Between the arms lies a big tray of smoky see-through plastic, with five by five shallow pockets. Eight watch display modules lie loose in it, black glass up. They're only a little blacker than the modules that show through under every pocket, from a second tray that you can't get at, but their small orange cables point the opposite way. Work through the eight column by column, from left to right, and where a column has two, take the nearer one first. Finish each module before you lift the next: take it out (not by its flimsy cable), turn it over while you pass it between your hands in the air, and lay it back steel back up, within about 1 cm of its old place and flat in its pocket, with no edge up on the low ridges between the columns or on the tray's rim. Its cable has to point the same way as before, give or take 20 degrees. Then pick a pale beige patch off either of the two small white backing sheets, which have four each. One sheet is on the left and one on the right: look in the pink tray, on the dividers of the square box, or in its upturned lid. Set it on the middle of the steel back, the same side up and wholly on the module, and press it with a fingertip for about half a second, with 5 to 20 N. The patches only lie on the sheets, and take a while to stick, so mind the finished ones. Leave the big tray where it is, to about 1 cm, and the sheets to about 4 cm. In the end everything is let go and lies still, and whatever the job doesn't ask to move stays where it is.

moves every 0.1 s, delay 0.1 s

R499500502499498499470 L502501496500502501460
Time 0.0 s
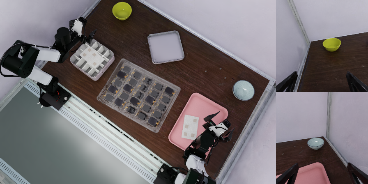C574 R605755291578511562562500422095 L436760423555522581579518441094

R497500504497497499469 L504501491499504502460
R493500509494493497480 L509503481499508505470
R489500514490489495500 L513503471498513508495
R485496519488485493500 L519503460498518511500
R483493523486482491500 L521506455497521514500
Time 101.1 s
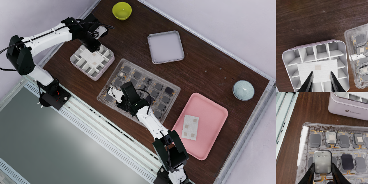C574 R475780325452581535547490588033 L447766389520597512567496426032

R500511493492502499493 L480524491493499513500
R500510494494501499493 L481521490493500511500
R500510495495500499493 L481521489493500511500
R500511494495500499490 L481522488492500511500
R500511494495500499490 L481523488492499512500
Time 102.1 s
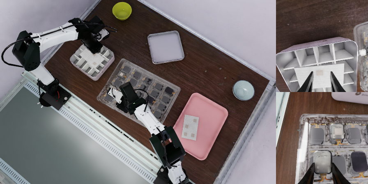C574 R475786323455585529550497587033 L446773390512599508567498426032

R500501497 L482512489494499508500
R500500498 L484511489495499508500
R500501498 L488509491496500506500
L493504495498500504500
L497501498
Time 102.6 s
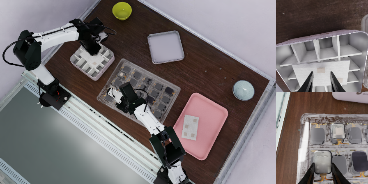C574 R475786323456585528550497587033 L441775387505600504568499427032

hold
hold
R500500500500500501504
R500500500500500501490 L502499500
R500500500500500501493 L502499500
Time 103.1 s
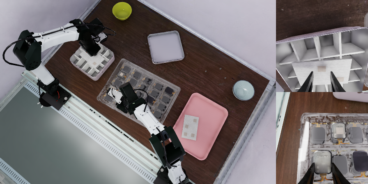C574 R475786323456585528550498587033 L441776387503600503568500427032

R500500500500499501493 L502499500
R500500500500499500493
hold
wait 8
R499502499499500500490 L501503501499499500495
R499504497 L501506501499499501495
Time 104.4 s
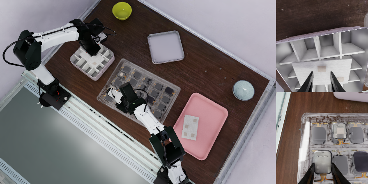C574 R475787323455585527549498587033 L441776387503600503568500427031

R499507496498501499490 L501509501498499502500
R500506497498501499504 L501508501
R500507497498501499490 L501508501498499502500
R500508496498501499493 L501507501498499501500
R500506497498501499493 L501506501
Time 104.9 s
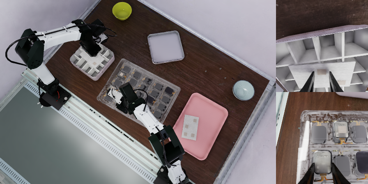C574 R475788322456586526549499587033 L440778386501600500568500427027

R500504497499501499493 L502504501
R499503497 L502502501
R499502498 L502502501
R499502498 L502502501
R499502498 L502502501
R500502498 L502502501
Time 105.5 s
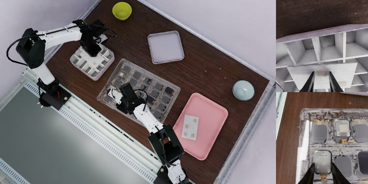C574 R475789322456586525549499587033 L440779386500600500568500427027

R500502498 L502502501
R501502499 L502502501
R502502500 L502502502
R502501500 L502502501
R502501500 L502502501
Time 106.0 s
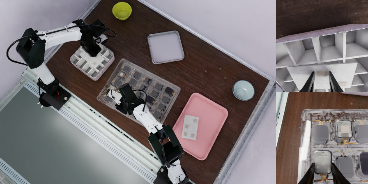C574 R475789321456586525549500587033 L440779386500600500568500427027

R502501500 L502502501
R502501499 L502502502
L502502501
L502502501
L502502501
L502502502
L502502501
R501501499499500500514 L502502501500500500483
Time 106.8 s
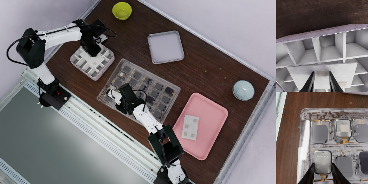C574 R475789322457587526550499587033 L440779386500600500568500427027

R501501499499500500507 L502502501500500500483
R501501499499500500505 L501502501500500500489
R501501498 L501502501500500500495
L501502500500500500495
L501502500500500500495
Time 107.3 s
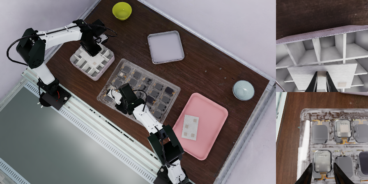C574 R475789322457586526550499587041 L440779387500600500569500427016

L501502500500500500505
R500496499500500501500 L501502500
R500491500501500501500 L501502500
R499479501504500503500 L501497501501500499500
R498467503506500504500 L502492501503500497500
R505455503511499505500 L505482500505502494500
R510444506516498506500 L508472498508503491500
R521444504520495506500 L513467490510507489500
R529447507524493505500 L515465482510511488500
R525458509522493504500 L512473481507511491500
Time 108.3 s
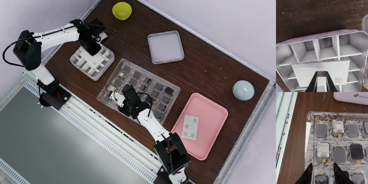C574 R480780318455584531549494587041 L443774386507600506567500426016

R526464507522492503500 L511486475504514495500
R525466505523490503500 L511495472502516498500
R527468502523489503500 L512498468502518499500
R531464504525489502523 L514497465503520499500
R530461506527488502523 L515496466503520498500
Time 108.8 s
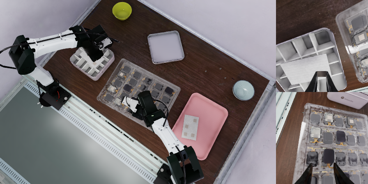C574 R495776315454579541544480588044 L449771377512599507554500416016

R527463505526488502516 L513495468503519498500
R529464503525487501500 L514495467503520498500
R530465502526487501500 L514496467503521498500
R529467501525487501500 L513497468503520498500
R530467499525486500500 L513498468503520498500
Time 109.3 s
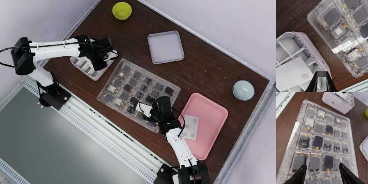C574 R510770313451570552537463585063 L456771364515599505533500406016

R530466499526485500500 L514499468503521499500
R528467498525486499500 L513500470503520499500
R530468496525485499500 L515500469503521500500
R530468495525485499500 L517499469503521499500
R527470495524485499500 L518496472503520498500
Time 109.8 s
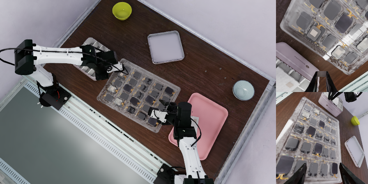C574 R526764310447559560529446579063 L460773351515599502510501401016

R527472493523485498500 L523494469503521497500
R525473491523484498500 L526492466503523496500
R519476491519486498500 L522492472503520496500
R507480493515488499500 L522493469503521496500
R495483496510490500500 L522493468503522496500
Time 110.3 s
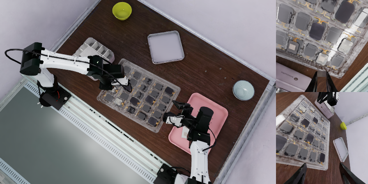C574 R540759308443548567522431569063 L467775338515599500486502401016

R492485498508492500500 L520492472502519496500
R494486500506494500500 L521495468502521497500
R495487500506495500500 L520496468502522498500
R495487501505496501500 L517495475502518498500
R497487502505497501500 L512500477502516500500
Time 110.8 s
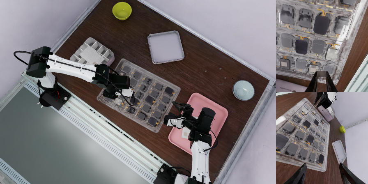C574 R539758307440546565518428567063 L474776327515599498465504406016

R498489502504498500500 L508504482502514502500
R500491503503499500500 L507502487501511501500
R501493503 L503506490501509502500
R501496503 L498506494501507503500
L498507496502505503500
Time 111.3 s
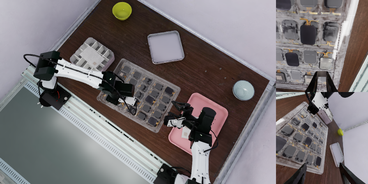C574 R539755307438543565517426565063 L476781322511599498455503411016

L499506496501505503500
L499504496501504502500
L500501496501504501500
L500500497501504501500
L500501497501504501500
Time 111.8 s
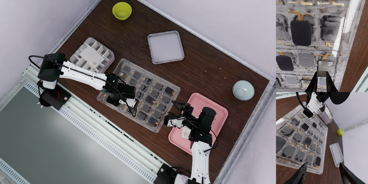C574 R539755307438543565517426565063 L475786322506600499454502411016

L500501497501504502500
L501500497501504501500
L502496497500504500500
L501493496500504499500
L502491496500504498500
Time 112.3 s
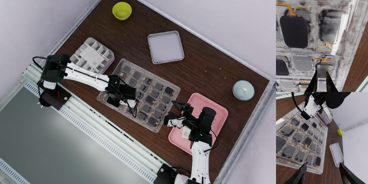C574 R539755307438543565517426565063 L474789322502600499453501412016

L502491497500503498500
L502491497500503498500
L502491497500503498500
L502491497500503498500
L502492497500503499500
L501493499
L499494500
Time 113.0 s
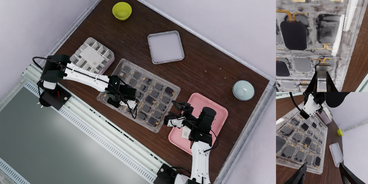C574 R539755307438543565516425564063 L475788321504600499451501413016

L497496501
L497497501
L498497501
L499498501
hold
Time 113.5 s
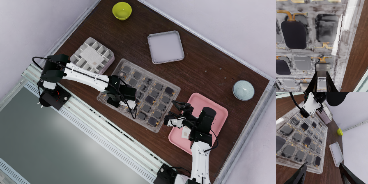C574 R539755307438543566517425565063 L475787321503600499450501413016

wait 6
L498503501
L496505501501499501500
L496507501
L496508501501499502500
L496508501
L497507501
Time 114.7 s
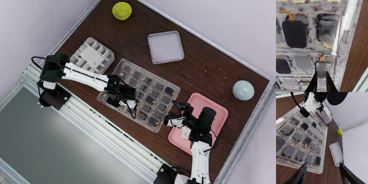C574 R539755307438543566517425565063 L475787321503600499450501413016

L497507501
L497507501
L497507501
L497507501
L498506501
L500504500
L501503500
L500503500
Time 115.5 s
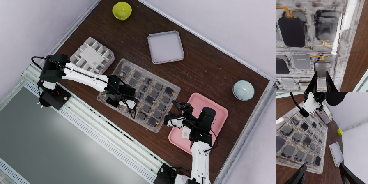C574 R539755307438543566517425565063 L474788322502600500450501413016

L500503500
L500503500
L499503500
hold
hold
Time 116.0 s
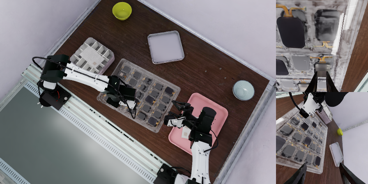C574 R539755307438543566517425565063 L474789322502600500451501413016

hold
hold
L500499500500500500514
L500499500500500500507
hold
hold
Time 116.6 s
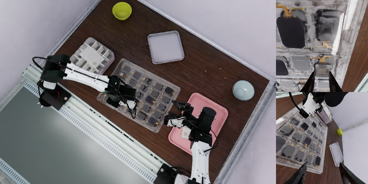C574 R539755307438543566517425565064 L474789322502600500451501413025

hold
hold
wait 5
L500500500500500500482
L500500500500500500482
L500500500500500500490
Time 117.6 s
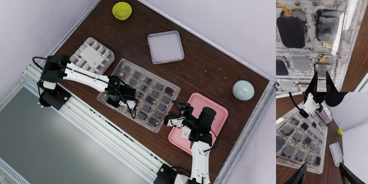C574 R539755307438543566517425565064 L474789322502600500451501413008

hold
L500500500500500500505
L500500500500500500505
hold
hold
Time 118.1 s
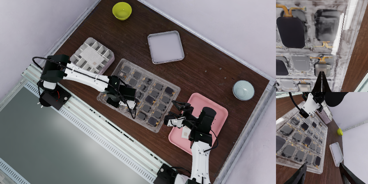C574 R539755307438543566517425565064 L474789322502600500451501413001

L498502500500500501500
L497505500
L495507501500500503500
L494510501500500504500
L494511501500500504500
L492512501500500505500
L491511501500500505500
L491512501500500505500
L489514502501500506500
L488516502501500506500
L487516502501500507500
L485519502501500508500
L484521503501500509500
L483521503501500509500
L481524503501500510500
L479526504502500511500
L479526504502500511500
L477529504502500512500
L475531504502500513500
L475531505502500513500
L500500500500500500500
hold
L499500500
hold
L502488500499500496500
L506475499499500493500
L508464499498500489500
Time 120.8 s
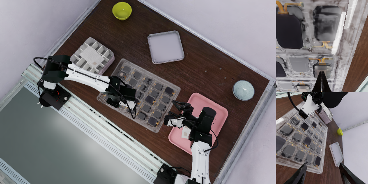C574 R539755307438543566517425565064 L474790322501600500451500413001

L509455498497500486500
L510463504497499487500
L509476510497499489500
L511493522496498490500
L515502532494498488500
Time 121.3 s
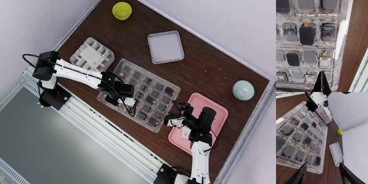C574 R539755307438543566517425565064 L476779322513599498452504412001

L520502538493499484500
L525496533491501481500
L528492525491503480500
L525489512493504483500
L522492508494505485540
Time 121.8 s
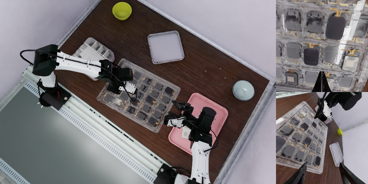C574 R539755307438543566517425565064 L479784338522597494459504409001

L518494506494505488540
L515496507494504489534
L514497509495503490509
L511498505496503492506
L509499501496504494500
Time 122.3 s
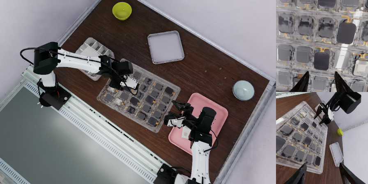C574 R539755307438543566517425565064 L483785342530595491459504409049

L508501499496503495500
L506505499496503496500
L505508500496503497500
L504508499496503498500
L505506499497503498500
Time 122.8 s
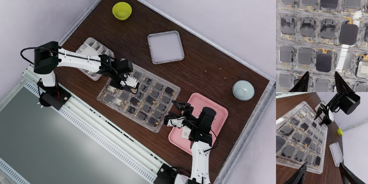C574 R539755307438543566517425565064 L484786343532594489458504409049

L505503498497503498500
L505501497497503497500
L505501497497502497500
L505500498497502497500
L504501498498502498500
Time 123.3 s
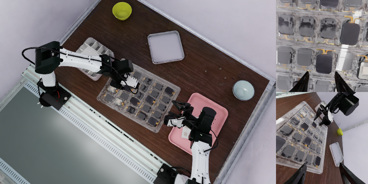C574 R539755307438543566517425565064 L484786343532594488458503409049

L502501499
hold
hold
hold
hold
